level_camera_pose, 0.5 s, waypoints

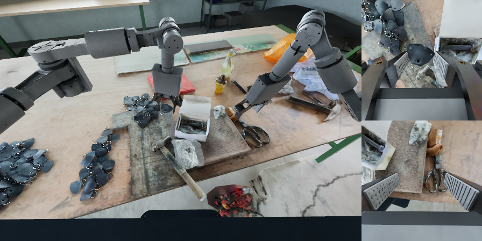R 262 467 424, -7 98 16, 92 0 38, 81. L -60 480 466, -8 99 7, 98 9 -18, 52. Base. Head 0 50. Camera 621, 0 77 64, 100 0 0
R566617356493598516592500538081 L485620366492599507598509482052 B500500500 E500500

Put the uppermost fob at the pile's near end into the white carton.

L494616364492599509597509478048
